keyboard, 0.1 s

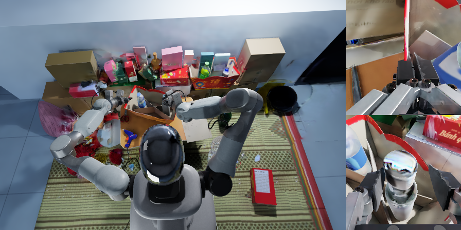R -72 1059 688, -40 58 71, 87 0 49, 50. L -344 1192 765, 41 67 62, 91 -29 -29, 3. Camera 1599, -2 89 46, 100 2 0

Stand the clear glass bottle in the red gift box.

R> f1 s1 z10 L> x3
